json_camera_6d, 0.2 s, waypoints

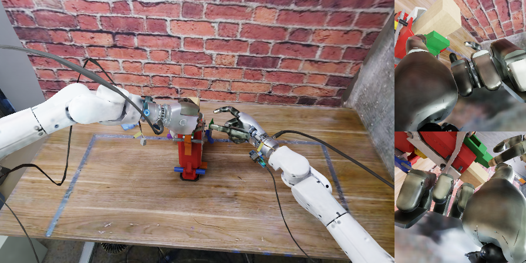R 59 -33 845, -99 -13 11, -17 58 -79, 70, tips -9 -121 249, -6 -204 250, 12 -136 156, 36 -137 150, 50 -146 133. L -32 -42 833, 9 -26 96, 99 7 -8, 53, tips -47 139 231, -45 204 228, -16 150 130, 6 152 125, 21 163 111. Camera 880, 0 -68 -74
{"right": {"position": [0.059, -0.033, 0.845], "rotation": [-0.035, 0.802, 0.596, -0.168, 0.584, -0.794], "gripper": 0.070, "thumb": [-0.009, -0.121, 0.249], "index": [-0.006, -0.204, 0.250], "middle": [0.012, -0.136, 0.156], "ring": [0.036, -0.137, 0.150], "little": [0.050, -0.146, 0.133]}, "left": {"position": [-0.032, -0.042, 0.833], "rotation": [0.043, -0.964, -0.262, 0.995, 0.066, -0.081], "gripper": 0.053, "thumb": [-0.047, 0.139, 0.231], "index": [-0.045, 0.204, 0.228], "middle": [-0.016, 0.150, 0.130], "ring": [0.006, 0.152, 0.125], "little": [0.021, 0.163, 0.111]}}

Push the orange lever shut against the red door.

{"right": {"position": [0.059, -0.033, 0.845], "rotation": [-0.035, 0.802, 0.596, -0.169, 0.583, -0.795], "gripper": 0.072, "thumb": [-0.009, -0.122, 0.249], "index": [-0.006, -0.204, 0.250], "middle": [0.012, -0.136, 0.156], "ring": [0.036, -0.137, 0.150], "little": [0.050, -0.146, 0.133]}, "left": {"position": [-0.031, -0.044, 0.845], "rotation": [0.039, -0.965, -0.261, 0.995, 0.063, -0.081], "gripper": 0.056, "thumb": [-0.047, 0.140, 0.231], "index": [-0.044, 0.204, 0.228], "middle": [-0.016, 0.150, 0.130], "ring": [0.006, 0.152, 0.125], "little": [0.021, 0.163, 0.111]}}
